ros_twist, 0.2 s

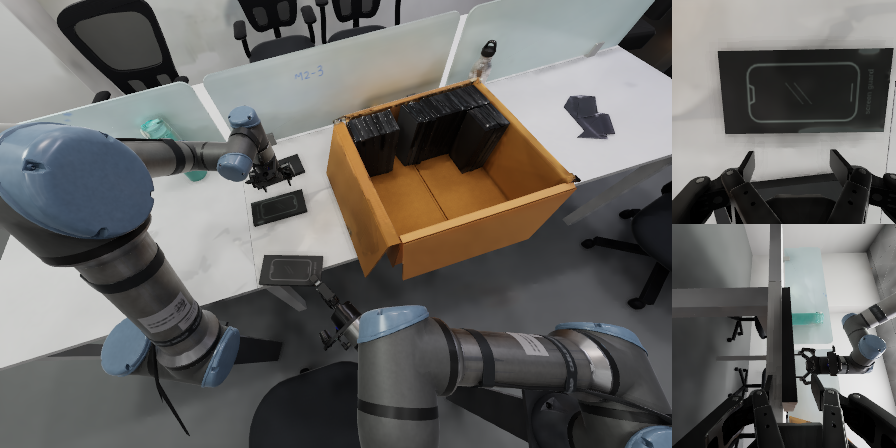R 243 165 10, 61 79 0, 0 0 100, 49. L 557 375 31, 0 0 -100, -44 90 0, 88. Camera 71 -2 761, 44 16 -88, 18 -98 -9

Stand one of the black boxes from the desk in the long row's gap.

right_twist: {linear: {x: 0.003, y: 0.000, z: -0.002}, angular: {x: -0.01, y: -0.01, z: -0.01}}
right_gripper: {position: 0.010}
left_twist: {linear: {x: 0.000, y: 0.000, z: 0.000}, angular: {x: 0.00, y: 0.00, z: 0.00}}
left_gripper: {position: 0.088}
